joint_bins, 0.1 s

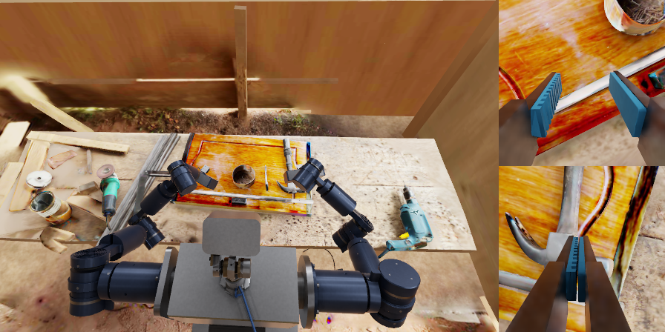R joints 150 -90 38 76 33 -98 -140, 535 -230 111, 35 7 -93, 20 -98 0, 2. L joints -124 -94 139 -105 -14 106 -27, 499 183 142, 37 -21 -91, -49 -87 0, 40. Camera -130 -48 1226, 55 4 -83, 5 -100 -1

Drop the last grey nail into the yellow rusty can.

126 119 124 125 119 135 128 0 128 128 128 128 128 128 128 110
